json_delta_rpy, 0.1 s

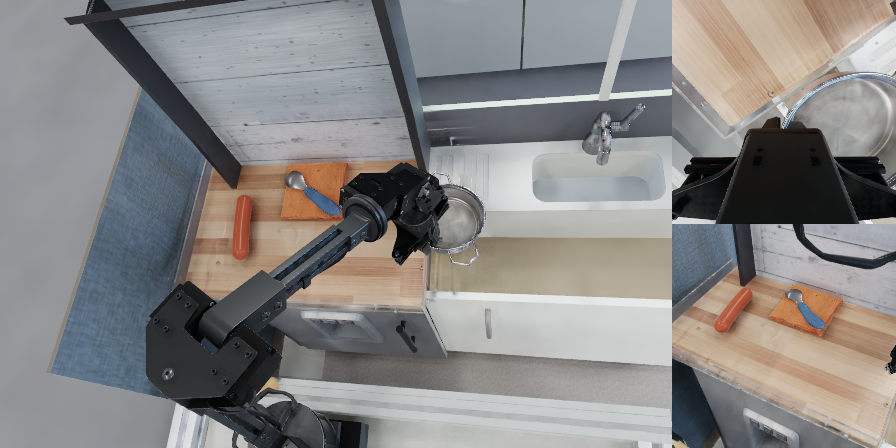R 258 -158 83, 1 1 -100, 81 -59 0, 6. Camera -6 -250 733, 39 29 -87, 10 -96 -27

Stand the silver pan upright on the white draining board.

{"arm": {"position": {"x": 11.3, "y": -6.6, "z": -0.9}, "rotation": {"roll": -0.2, "pitch": 0.0, "yaw": 2.9}, "grip": 0.00}}
